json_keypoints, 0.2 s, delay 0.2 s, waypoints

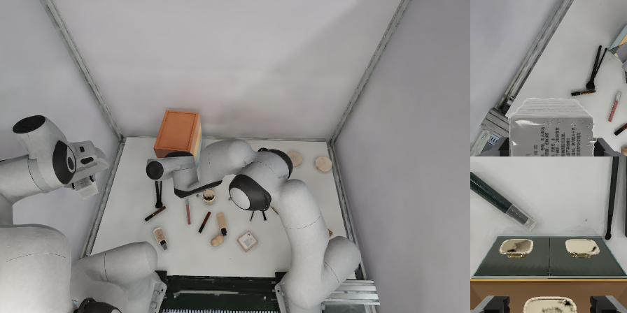R 497 228 114, 57 -5 -82, 9 100 0, 58. L 250 441 413, 0 0 -100, 50 -87 0, 43. Camera -165 -30 1181, 56 -2 -83, 0 -100 2
{"right": {"points": [429.1, 233.9, 212.5, 493.6, 188.8, 113.9, 500.7, 266.7, 113.9]}, "left": {"points": [249.7, 441.1, 533.1, 265.3, 413.8, 413.1, 233.8, 468.7, 413.2]}}

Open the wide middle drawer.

{"right": {"points": [428.8, 233.9, 212.3, 493.7, 191.3, 113.8, 500.6, 264.2, 114.0]}, "left": {"points": [249.8, 440.8, 532.6, 265.5, 414.5, 412.7, 235.4, 466.7, 412.5]}}
